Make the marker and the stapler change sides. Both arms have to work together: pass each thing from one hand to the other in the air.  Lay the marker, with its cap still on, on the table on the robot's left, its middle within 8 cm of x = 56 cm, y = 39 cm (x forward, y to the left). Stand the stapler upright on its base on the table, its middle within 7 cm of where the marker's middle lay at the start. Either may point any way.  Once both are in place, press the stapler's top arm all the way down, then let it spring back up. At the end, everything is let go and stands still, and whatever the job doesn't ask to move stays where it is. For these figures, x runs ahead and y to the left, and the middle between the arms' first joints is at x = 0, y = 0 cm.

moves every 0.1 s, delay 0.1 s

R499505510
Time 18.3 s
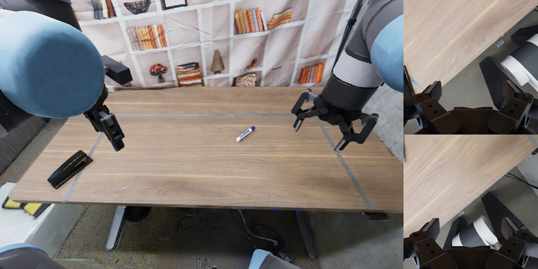C547 R566588329498600499574501433085 L444586328500600498574499433085

R497510520499501501500
R495519537498501502500
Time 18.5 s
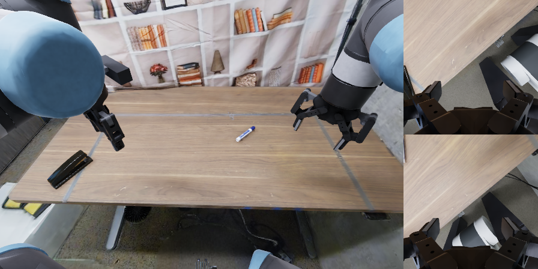C547 R566588331498600499574501433085 L444586328500600498574499433085

R493524547497502503500
R492530560496502503500
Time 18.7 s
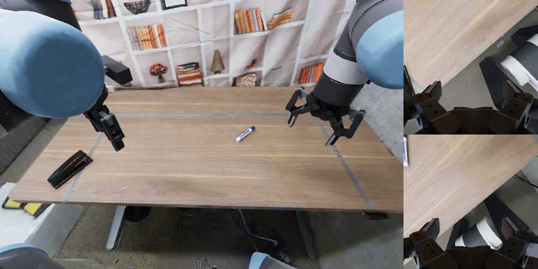C547 R565593340496600498573501432085 L444586328500600498574499433085

R491533565496503503500
R490535569496502504500
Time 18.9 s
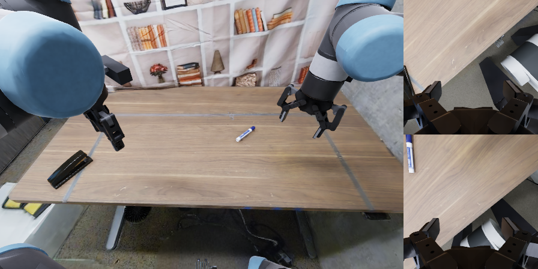C547 R564599352494600495572501431085 L444586328500600498574499433085

R489536569496502504500
R489536569496502504500
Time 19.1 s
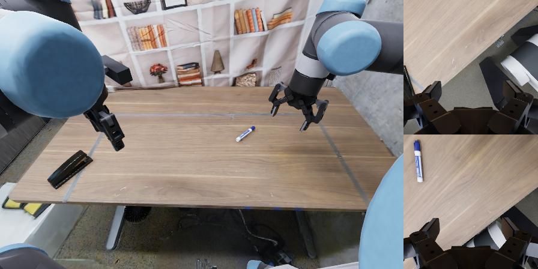C547 R562603362492599494571501430085 L444586328500600498574499433085

R490536569496503503500
R490536568496503503500
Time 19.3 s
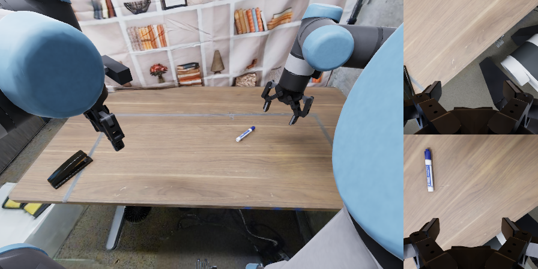C547 R561610374490599491570501429085 L444586328500600498574499433085

R490536569496503504500
R490534563496502504500
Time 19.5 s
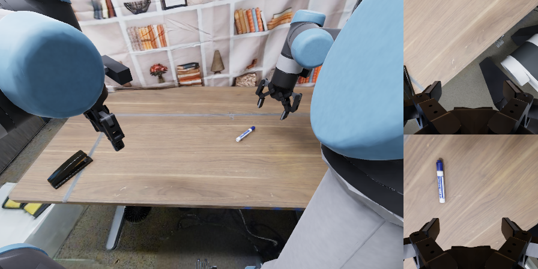C547 R559616387488599489569501428085 L444586328500600498574499433085

R491531557496502503500
R492524542497501502500
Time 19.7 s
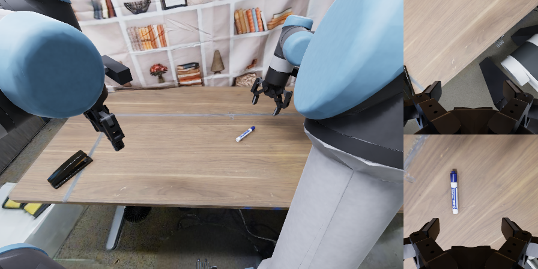C547 R558622399485598488568501427085 L444586328500600498574499433085

R493520532497501502500
R496511515
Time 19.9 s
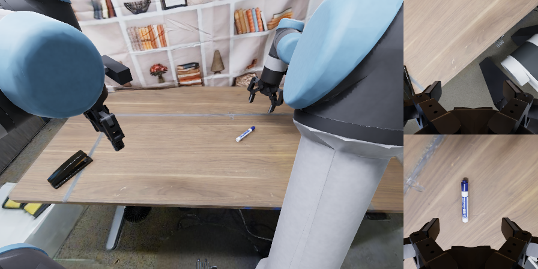C547 R557626407484598486567500426085 L444586328500600498574499433085

R497506506
R498502499
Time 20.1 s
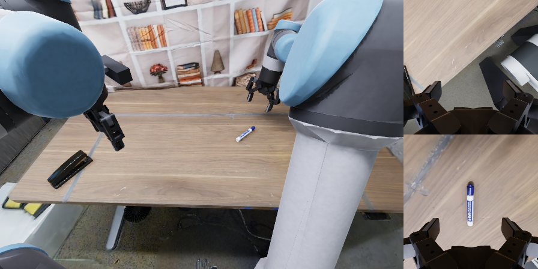C547 R556627410484598485567500426085 L444586328500600498574499433085

R498502499
R499502498
R499503498
R499502499
R499502499
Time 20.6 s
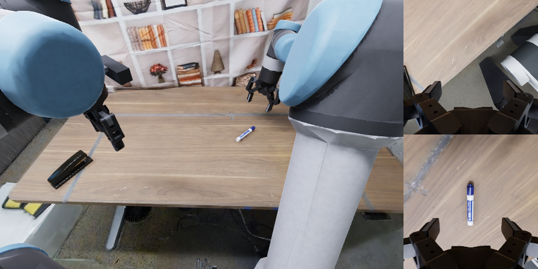C547 R556627410483597485567500426085 L444586328500600498574499433085

hold
hold
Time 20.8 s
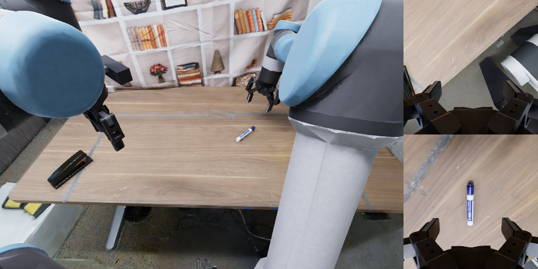C547 R556627410483597485567500426085 L444586328500600498574499433085

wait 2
R499509499500500500465
R497517498500500500465
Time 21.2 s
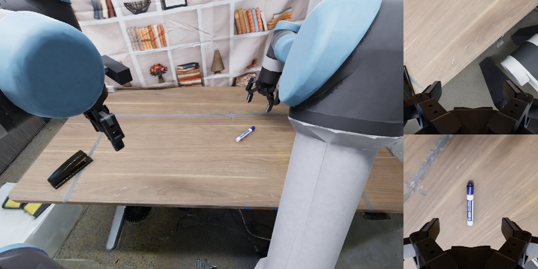C547 R556628410483597485567500426083 L444586328500600498574499433085

R495531496500500500466
R494538494500500500482
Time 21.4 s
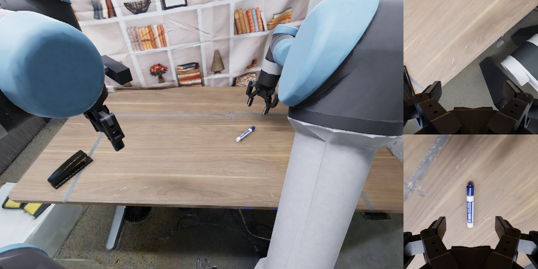C547 R555631409483597485567500426060 L444586328500600498574499433085

R493545493
R493546493
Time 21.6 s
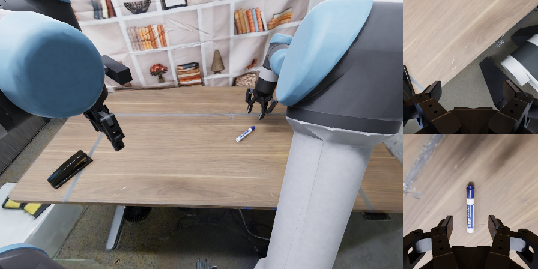C547 R554639408483597485567500426049 L444586328500600498574499433085

R494541495
R495534495
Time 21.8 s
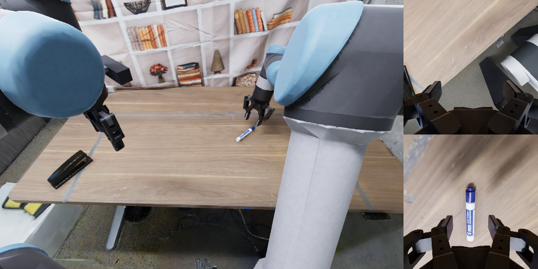C547 R553647407483597485567500426049 L444586328500600498574499433085

R497518497
R498508498
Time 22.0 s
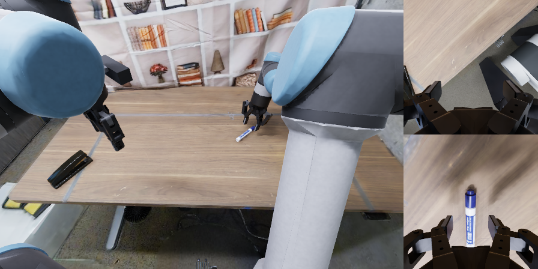C547 R552653406483597485567500426049 L444586328500600498574499433085

hold
hold
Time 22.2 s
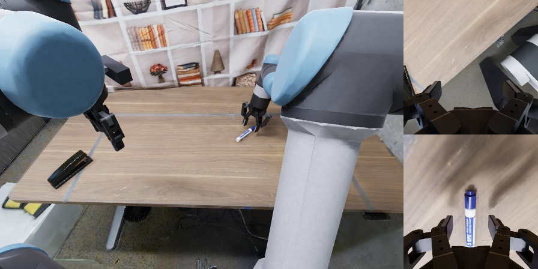C547 R552653406483597485567500426049 L444586328500600498574499433085

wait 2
R499505499500500500494
R497511497500500500494
R497513497500500500495
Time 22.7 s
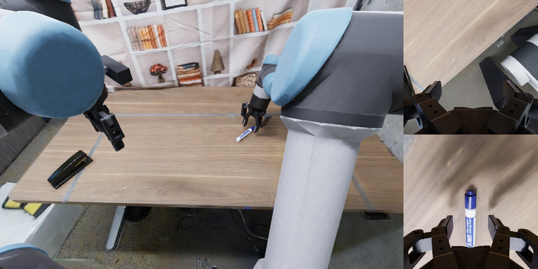C547 R552654406483597485567500426046 L444586328500600498574499433085

R498511498
R499506499500500500460
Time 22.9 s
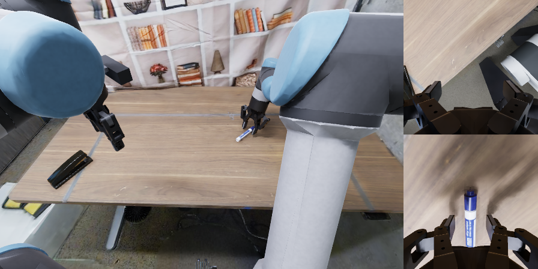C547 R551657405483597485567500426044 L444586328500600498574499433085

R499503499500500500460
R500501500500500500460
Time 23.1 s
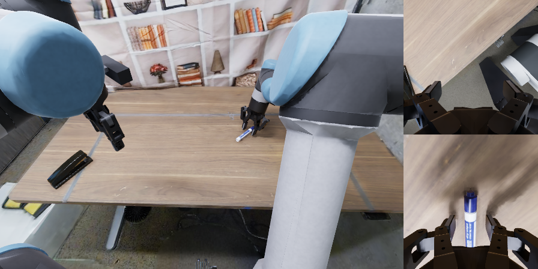C547 R551658405483597485567500426034 L444586328500600498574499433085

R500500500500500500473
R500500500500500500485
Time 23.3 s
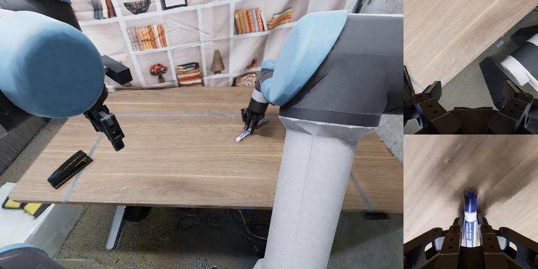C547 R551658405483597485567500426015 L444586328500600498574499433085

R500500500500500500484
R500500500500500500484
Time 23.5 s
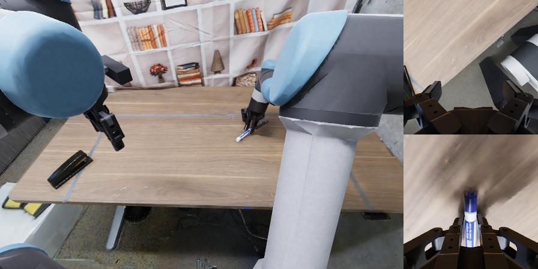C547 R551658405483597485567500426015 L444586328500600498574499433085

hold
R500491500 L506504508501502498500
R500481500 L512509515502504497500
R497464499 L522516528504508494500
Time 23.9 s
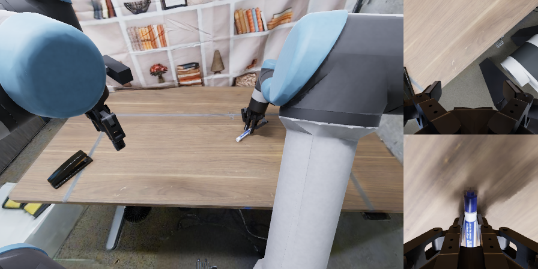C547 R551657405483597485567500426015 L445587330501600499573499432085

R494452499500502500490 L528521535505510493500
R479446493501506500490 L536526546506512491500
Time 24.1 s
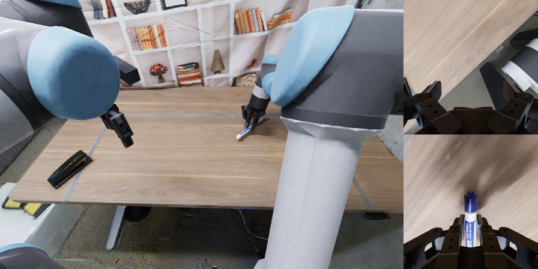C547 R550651405483597484567499426015 L449590335505600502570498428085

R466448489501509500490 L540529551507513490500
R448461482501512500490 L543531554507514489500
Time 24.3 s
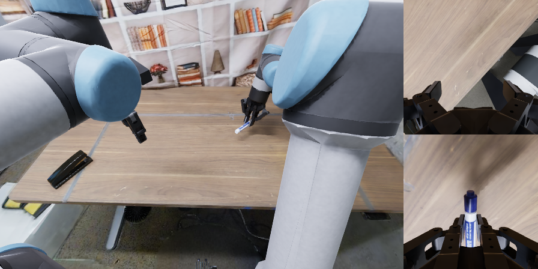C547 R544639402482597485562500422015 L458596346513599506562497422085

R440473478501514500490 L543531553508515489500
R434483475501516500490 L543531553507515489500
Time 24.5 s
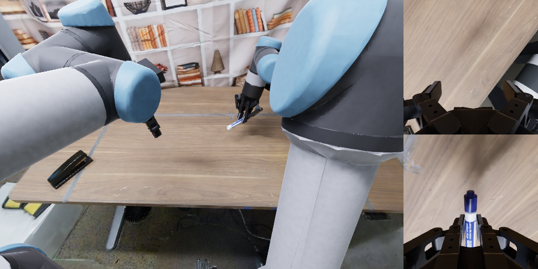C547 R537635400481597486558500418015 L464600354518598509556497417085

R434485475501516500490 L542531554508515489500
R440487478500514500490 L538528550507513490500
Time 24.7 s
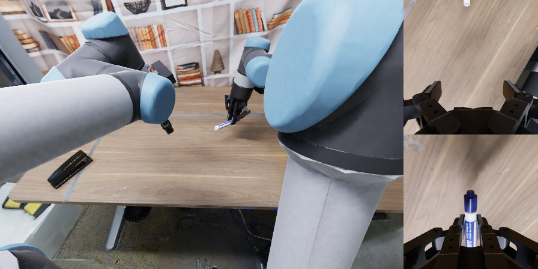C547 R525633395480597489549500413015 L472605363526596511548497412085

R446488480500513500490 L535525545506511491500
R460490485501510500490 L527518534504509493500
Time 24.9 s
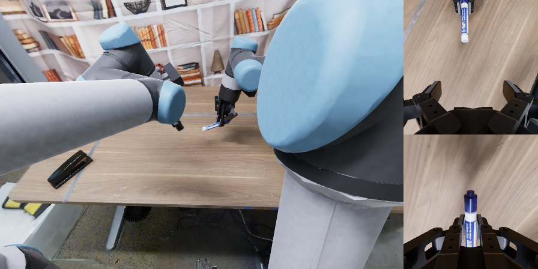C547 R514631391479597490541499409015 L479611372533593513540499408085

R469492488501508500490 L521514527504507494500
R485494494501503500490 L510506514503504497500
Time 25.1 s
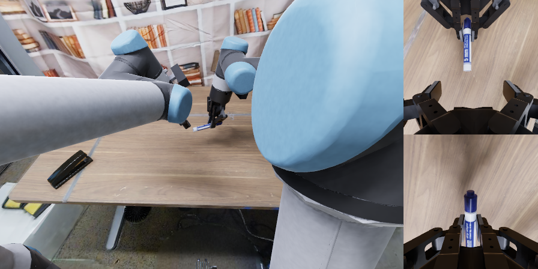C547 R505630388479597492534500406015 L484615379539591513534499406085

R493495498 L504502507
R500496500 L500498501
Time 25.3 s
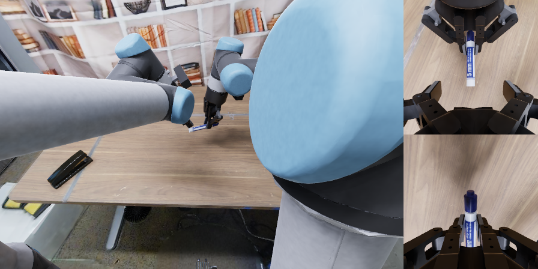C547 R504630387479597492533499406015 L485616380540591514533500406085

R500496500 L500498502
R500496501 L500498502
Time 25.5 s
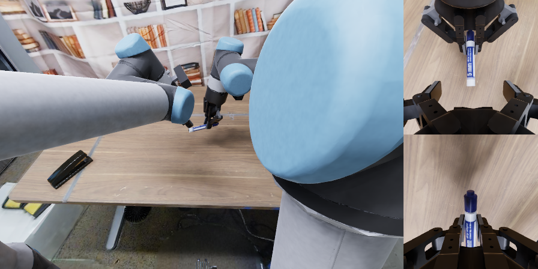C547 R504630387479597492533499406015 L485616380540591514533500406085

R500496501
R500497501
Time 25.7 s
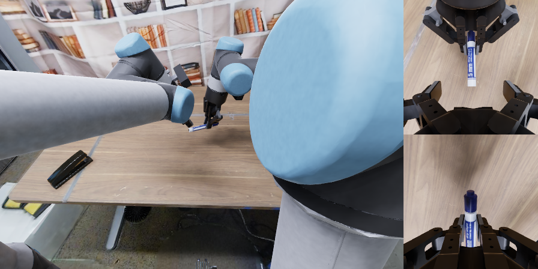C547 R504629387479597492533500406015 L485615381540591514533500406085

R500498500
hold
